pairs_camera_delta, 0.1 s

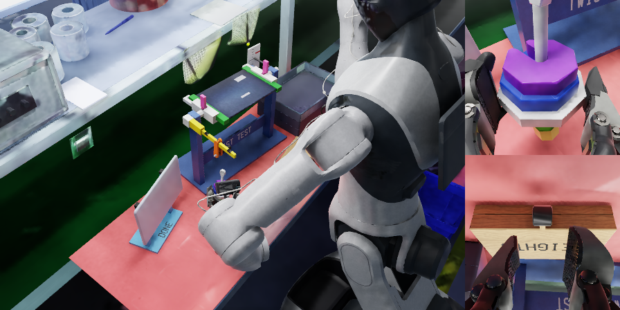R 308 -9 1554, -28 57 77, -50 60 -63, 38. L -36 109 1362, -32 -61 72, 94 -15 30, 68. Camera 1140, 0 -72 -69

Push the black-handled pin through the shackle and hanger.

R: position x=-2 y=+0 z=-4 rotation rx=-1.4 ry=-0.1 rz=+0.1 grip=+1 | L: position x=+1 y=-4 z=-2 rotation rx=+0.1 ry=+1.4 rz=+0.7 grip=-16
